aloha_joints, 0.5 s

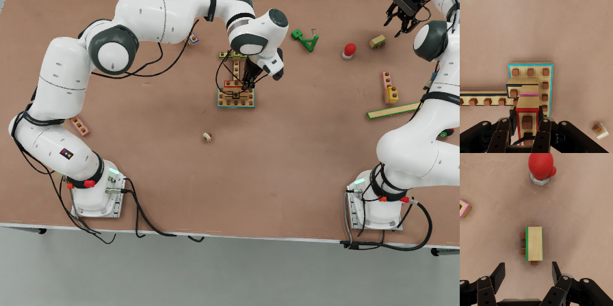R joints -17 58 3 -58 8 105 -138, 713 -669 76, -14 22 -97, 85 52 -1, 71. L joints -31 50 -40 -78 37 101 13, 378 -24 114, -2 25 -97, -100 -3 1, 32. Camera -307 -3 1138, 36 2 -93, 5 -100 -1
[-0.538, 0.870, -0.706, -1.359, 0.644, 1.764, 0.220, 0.36, -0.293, 1.009, 0.054, -1.014, 0.133, 1.831, -2.417, 0.80]

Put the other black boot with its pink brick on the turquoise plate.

[-0.538, 0.872, -0.706, -1.360, 0.646, 1.766, 0.213, 0.05, -0.293, 1.009, 0.054, -1.014, 0.133, 1.831, -2.417, 0.80]
